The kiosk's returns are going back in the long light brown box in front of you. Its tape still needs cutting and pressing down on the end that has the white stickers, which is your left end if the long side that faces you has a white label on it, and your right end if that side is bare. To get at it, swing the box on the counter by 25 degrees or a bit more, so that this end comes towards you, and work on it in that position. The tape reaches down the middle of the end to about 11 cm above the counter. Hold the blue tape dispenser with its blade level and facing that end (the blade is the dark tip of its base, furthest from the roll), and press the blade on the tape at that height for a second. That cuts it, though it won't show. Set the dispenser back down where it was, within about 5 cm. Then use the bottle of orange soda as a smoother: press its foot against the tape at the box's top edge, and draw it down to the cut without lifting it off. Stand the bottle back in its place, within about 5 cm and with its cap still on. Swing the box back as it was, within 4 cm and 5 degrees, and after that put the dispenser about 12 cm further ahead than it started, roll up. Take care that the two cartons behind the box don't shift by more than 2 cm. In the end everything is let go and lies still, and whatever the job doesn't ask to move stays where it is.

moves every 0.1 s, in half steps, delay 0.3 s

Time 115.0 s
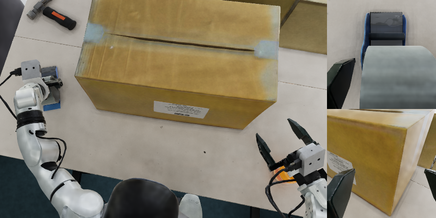C574 R567668288457514589590500543083e572680207 L410722337490583555598499518080e429675274

L514420472508502498500
L511426475508500498500
L509430477508500498500
L504452489
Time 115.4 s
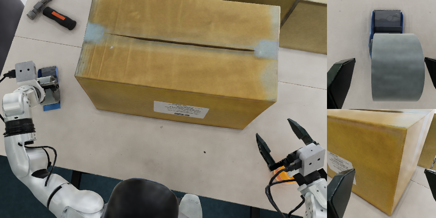C574 R567668288457514589590500543083e572680207 L410713331489583554598500519080e424673268

L499470496
L495484503
L493486504
L493486504
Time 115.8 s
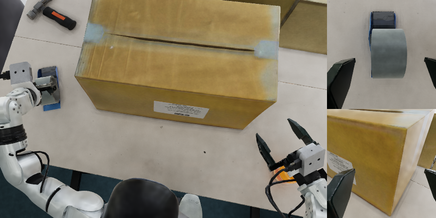C574 R567668288457514589590500543083e572680207 L412705328491583556598499518080e421671265

L490486502
L495488503
L497492503
L498496502
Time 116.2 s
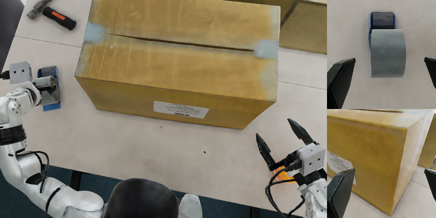C574 R567668288457514589590500543083e572680207 L412704327491582556598499518080e421671265

hold
hold
hold
hold
